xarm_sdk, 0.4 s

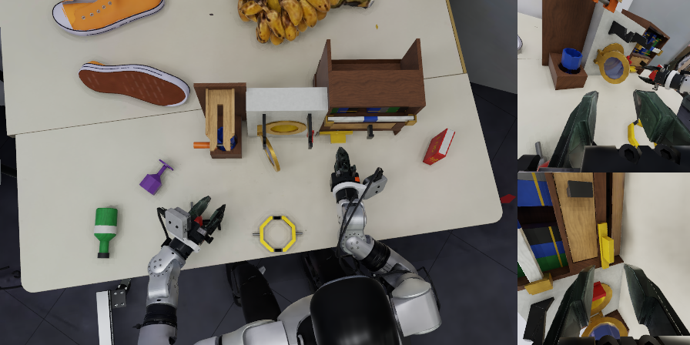R 341 -123 73, 89 -17 -42, -41 9 -91, 33. L 284 183 130, 66 -73 -16, -63 -66 42, 41. Camera 140 118 1106, 19 -4 -98, -21 -98 0
right.set_servo_cartesian([341.5, -123.2, 73.3, -114.9, 0.6, -101.1])
right.set_gripper_position(343)
left.set_servo_cartesian([283.8, 182.9, 130.2, 110.4, -63.6, 23.8])
left.set_gripper_position(423)

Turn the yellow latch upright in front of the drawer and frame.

right.set_servo_cartesian([356.1, -126.1, 67.4, -114.7, 0.1, -101.2])
right.set_gripper_position(358)
left.set_servo_cartesian([283.7, 182.8, 130.2, 110.3, -63.6, 23.8])
left.set_gripper_position(431)
